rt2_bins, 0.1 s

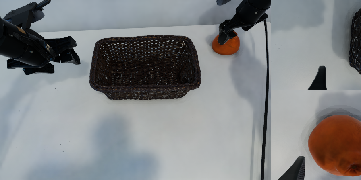R 515 -301 71, 14 6 -99, 52 -86 2, 100. L 347 196 153, 35 -26 -90, 9 -95 31, 70. Camera 57 9 506, 51 2 -86, -1 -100 -3

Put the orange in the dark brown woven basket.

0 128 128 123 128 130 128 0 128 128 128 128 128 128 75
